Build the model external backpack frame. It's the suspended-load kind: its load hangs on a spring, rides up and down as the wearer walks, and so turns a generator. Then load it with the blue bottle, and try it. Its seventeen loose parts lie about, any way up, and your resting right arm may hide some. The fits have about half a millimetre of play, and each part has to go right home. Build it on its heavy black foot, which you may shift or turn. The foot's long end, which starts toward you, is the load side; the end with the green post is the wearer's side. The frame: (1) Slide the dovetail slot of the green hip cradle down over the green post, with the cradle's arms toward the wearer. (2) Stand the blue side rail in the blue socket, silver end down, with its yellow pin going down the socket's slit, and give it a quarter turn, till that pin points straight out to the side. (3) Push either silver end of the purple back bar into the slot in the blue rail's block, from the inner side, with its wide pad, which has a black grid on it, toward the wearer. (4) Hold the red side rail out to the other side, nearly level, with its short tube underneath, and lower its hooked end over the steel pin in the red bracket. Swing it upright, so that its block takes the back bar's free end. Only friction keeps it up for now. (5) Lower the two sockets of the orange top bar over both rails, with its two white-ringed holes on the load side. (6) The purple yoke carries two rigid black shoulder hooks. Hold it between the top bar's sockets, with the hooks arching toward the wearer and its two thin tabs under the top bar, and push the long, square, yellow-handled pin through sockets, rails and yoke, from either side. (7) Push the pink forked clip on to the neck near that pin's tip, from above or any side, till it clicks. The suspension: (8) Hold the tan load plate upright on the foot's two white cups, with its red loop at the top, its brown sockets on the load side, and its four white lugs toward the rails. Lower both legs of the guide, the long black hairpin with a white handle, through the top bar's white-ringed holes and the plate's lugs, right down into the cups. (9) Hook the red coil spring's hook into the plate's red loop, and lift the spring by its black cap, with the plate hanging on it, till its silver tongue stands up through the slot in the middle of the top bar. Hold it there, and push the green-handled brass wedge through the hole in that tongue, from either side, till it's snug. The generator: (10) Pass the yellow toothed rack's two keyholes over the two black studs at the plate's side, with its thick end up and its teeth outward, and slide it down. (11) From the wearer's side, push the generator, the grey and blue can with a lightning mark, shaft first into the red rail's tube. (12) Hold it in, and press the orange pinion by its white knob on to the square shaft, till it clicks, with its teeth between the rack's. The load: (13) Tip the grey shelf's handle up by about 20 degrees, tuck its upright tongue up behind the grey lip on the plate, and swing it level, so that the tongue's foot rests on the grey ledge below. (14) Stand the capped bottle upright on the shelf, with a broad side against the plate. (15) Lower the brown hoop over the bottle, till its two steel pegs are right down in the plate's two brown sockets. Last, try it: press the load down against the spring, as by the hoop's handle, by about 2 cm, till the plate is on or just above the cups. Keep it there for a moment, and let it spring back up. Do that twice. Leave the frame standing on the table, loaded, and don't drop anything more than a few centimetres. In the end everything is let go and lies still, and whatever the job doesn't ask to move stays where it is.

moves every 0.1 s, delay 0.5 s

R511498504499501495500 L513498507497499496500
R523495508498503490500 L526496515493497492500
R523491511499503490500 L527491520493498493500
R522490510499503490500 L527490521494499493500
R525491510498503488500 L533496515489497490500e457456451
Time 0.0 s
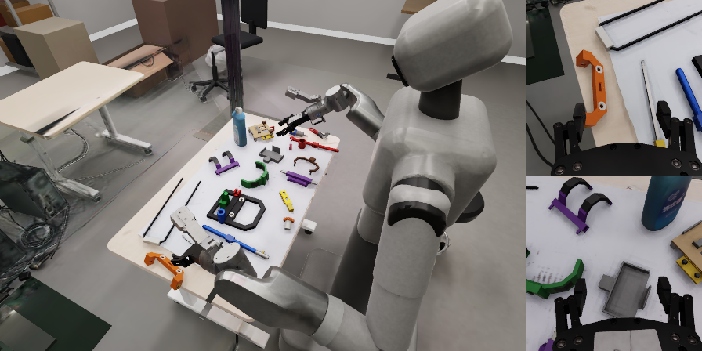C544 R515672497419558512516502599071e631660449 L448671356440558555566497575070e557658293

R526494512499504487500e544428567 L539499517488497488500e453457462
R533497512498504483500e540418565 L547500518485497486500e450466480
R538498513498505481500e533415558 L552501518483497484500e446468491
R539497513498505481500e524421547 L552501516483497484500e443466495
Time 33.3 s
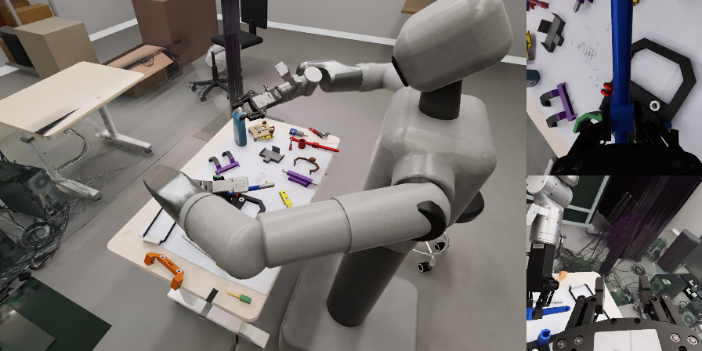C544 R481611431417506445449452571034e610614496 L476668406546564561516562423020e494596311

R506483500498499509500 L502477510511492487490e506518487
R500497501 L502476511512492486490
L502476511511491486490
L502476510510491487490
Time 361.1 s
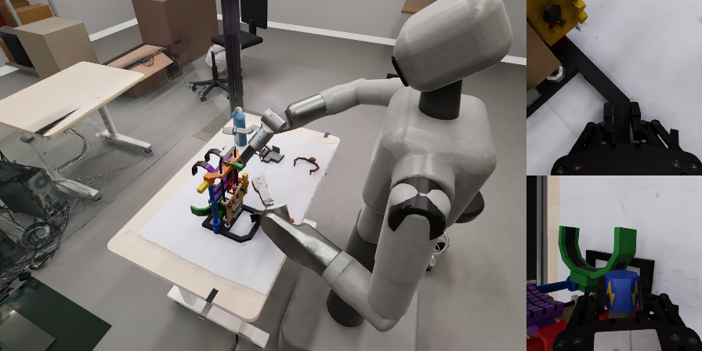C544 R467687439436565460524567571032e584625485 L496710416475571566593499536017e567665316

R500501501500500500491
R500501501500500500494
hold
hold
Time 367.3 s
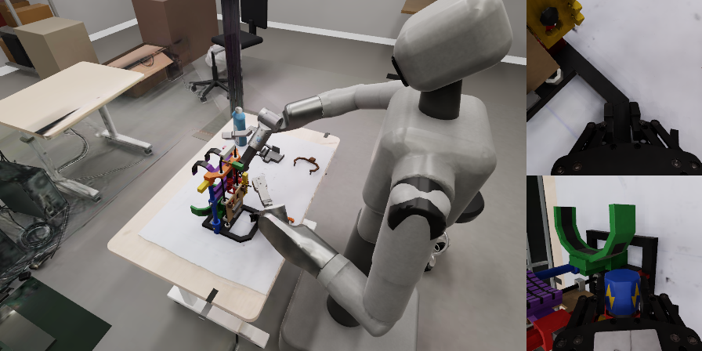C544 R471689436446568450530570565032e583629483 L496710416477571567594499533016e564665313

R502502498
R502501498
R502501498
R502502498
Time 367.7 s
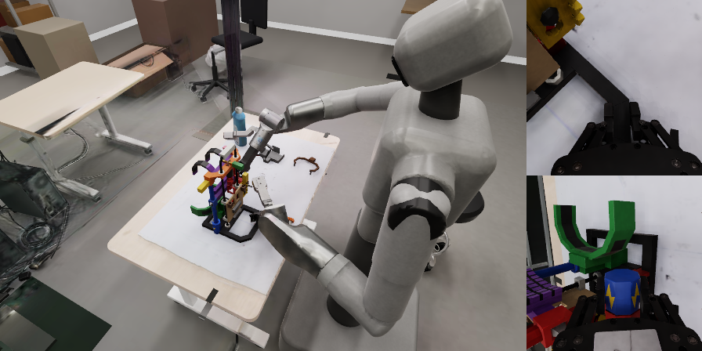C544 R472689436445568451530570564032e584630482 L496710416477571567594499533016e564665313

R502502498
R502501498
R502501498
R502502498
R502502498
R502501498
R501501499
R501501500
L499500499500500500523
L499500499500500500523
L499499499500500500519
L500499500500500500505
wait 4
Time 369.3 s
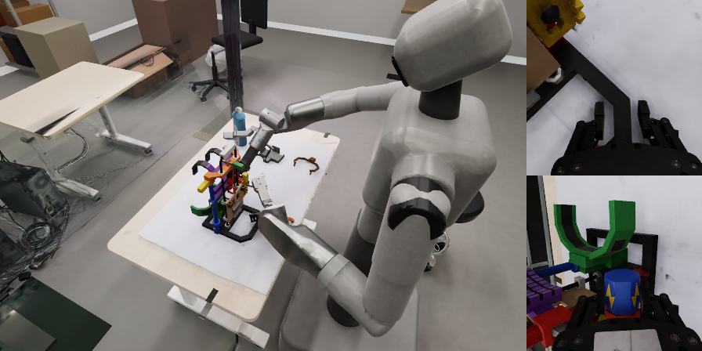C544 R472689436446568451530571564032e584630482 L496710416478571567595499533035e564665313

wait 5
L503490491
L507480482
L513477475503504501500
L519480473505509501500
L517490473506512501506
L513496475508514501506
L512502476507514501507
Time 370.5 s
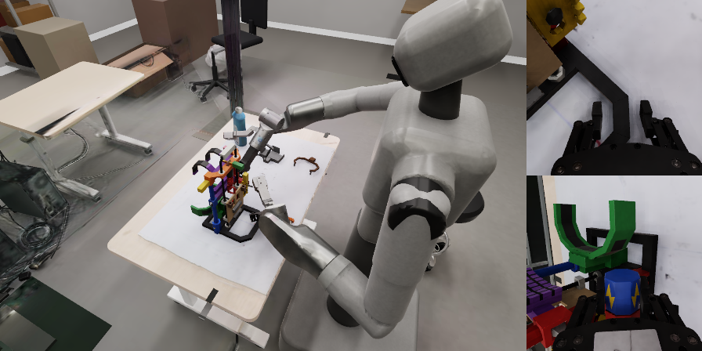C544 R472689436446568451530570564032e584630482 L497707414478571567595499533037e565664311

L513506476507514501500
L518507479507513501500
L518508481505510500500
L517507485504509500500
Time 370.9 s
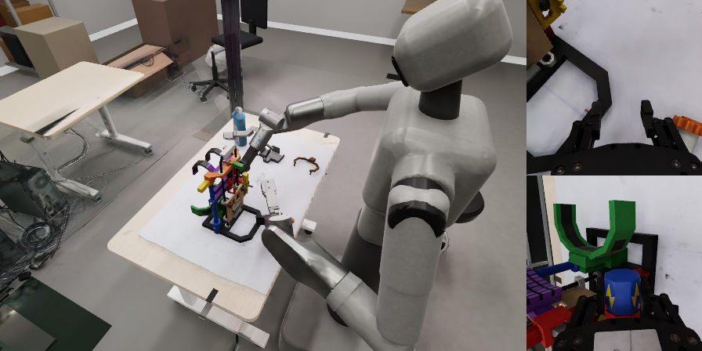C544 R472689436446568451530570564032e584630482 L504699405487564576598498518041e567660298

L514505488503507500500
L511505491502505500500
L510504494502504500500
L508503494502504500500
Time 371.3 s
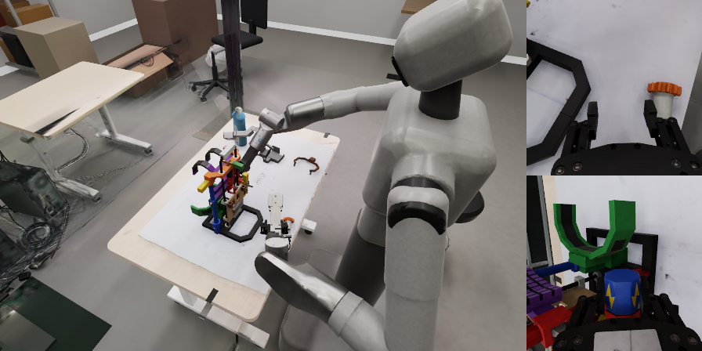C544 R472689436446568451530570564032e584630482 L511700398502554584600499498046e567655288

L507502495502503500500
L505503495501503500500
L506503495501503500500
L506502495502503500500
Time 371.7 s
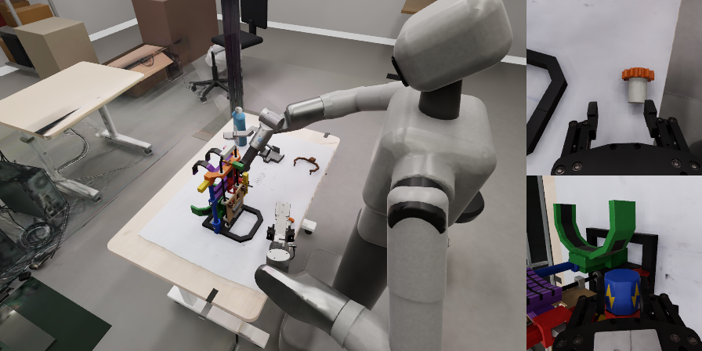C544 R472689436446568451530570564032e584630482 L517701394510550586599500488046e568653284

L505502497
L501502498
hold
hold
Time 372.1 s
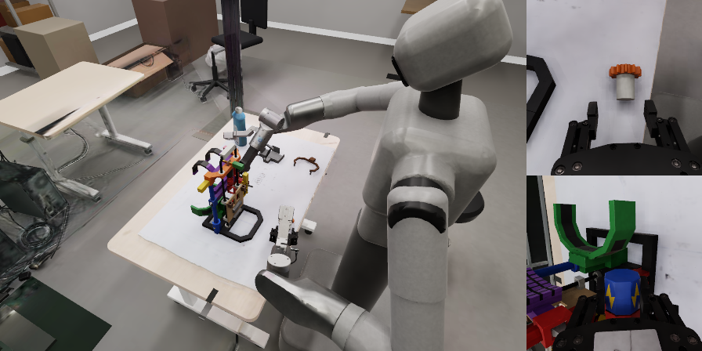C544 R472689436446568451530570564032e584630482 L519702392514548587599500484046e568652283

hold
L502506508
L503510516
L504509520
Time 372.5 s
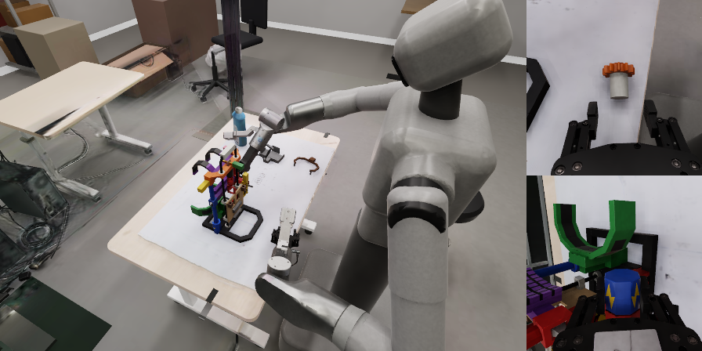C544 R472689436446568451530570564032e584630482 L521702392516547587598501482046e568652283

L503506513
L502505510
L502505510
L502504510
L501503508
L501503507
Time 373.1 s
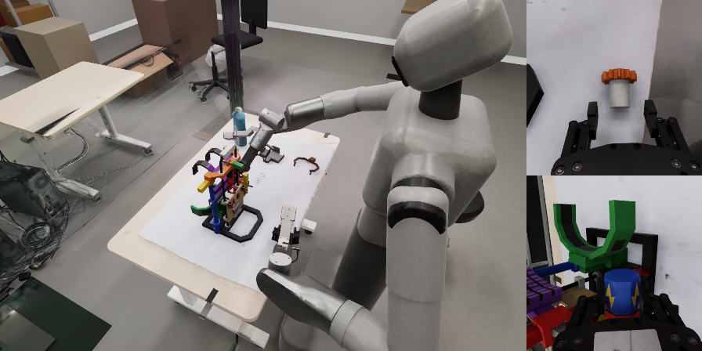C544 R472689436446568451530570564032e584630482 L522705397516547587598501481046e567654286

L501503507
L502504508
L501503507
L501502505500501500460
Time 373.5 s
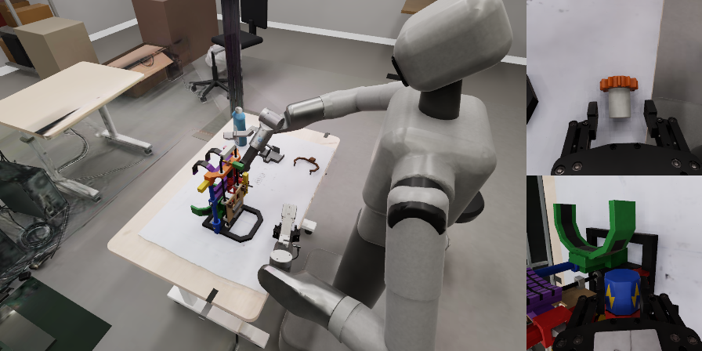C544 R472689436446568451530570564032e584630482 L523707400516547587598501481046e567656288

L500501502500501500460
L500500501500500500466
L501500501500500500479
L501500501500500500479
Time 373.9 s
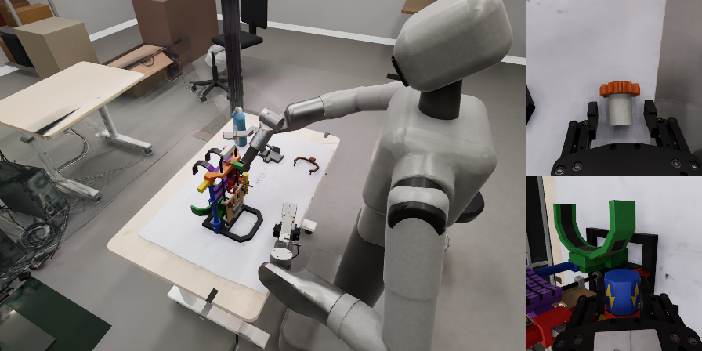C544 R472689436446568451530570564032e584630482 L523708402516547587598501481046e567657290

L501500501500500500479
L501500501
L501500501
hold
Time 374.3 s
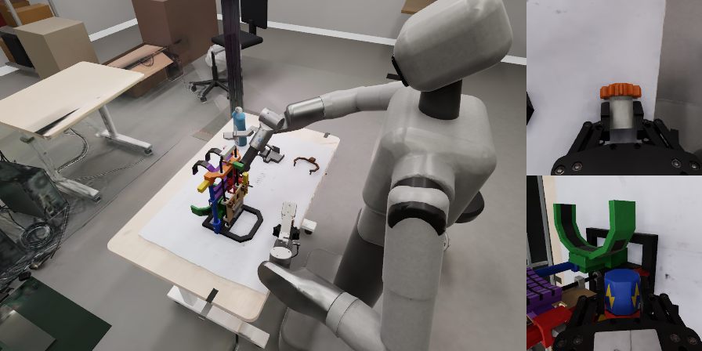C544 R472689436446568451530570564032e584630482 L523709403517547587598501481022e566657291

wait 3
L500484500
L500469500
L494470503503496494490
L491479506504492488490
L490489508504490486490
L489493509505490485490
L489496508504490484490
L488496508504490485490
L487495509505490485490
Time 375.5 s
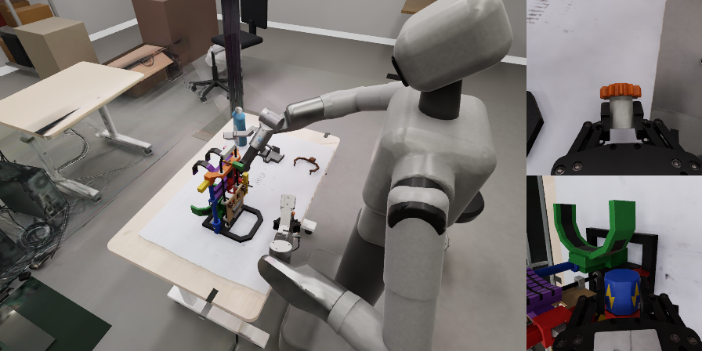C544 R472689436446568451530570564032e584630482 L523699404516544588599494484022e567657290

L487496509505490485490
L487495509504489485490
L488495509504489485490
L489495509505490484490
